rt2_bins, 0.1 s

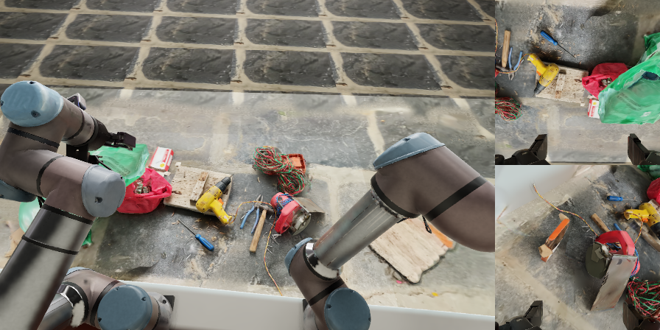R 395 -528 328, 2 55 -84, 79 50 35, 88. L 372 344 715, 44 2 -90, -1 100 1, 87. Camera -93 -15 1308, 57 -1 -82, 1 -100 2

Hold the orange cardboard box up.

0 119 134 106 138 139 120 0 128 128 128 128 128 128 1
